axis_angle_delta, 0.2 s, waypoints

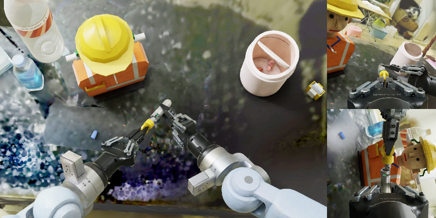R 500 -47 150, 84 45 -31, 39 -9 92, 20. L 452 7 180, 57 -71 -41, -56 -70 44, 5. Camera 160 19 1231, 30 -6 -95, -19 -98 0

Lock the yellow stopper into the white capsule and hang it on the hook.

right position: 0.2 -0.6 -0.3; rotation: -0.60 0.08 -0.79 1.0; gripper: 0.0
left position: 0.1 0.2 -0.1; rotation: -0.52 0.81 0.27 12.9; gripper: 0.0
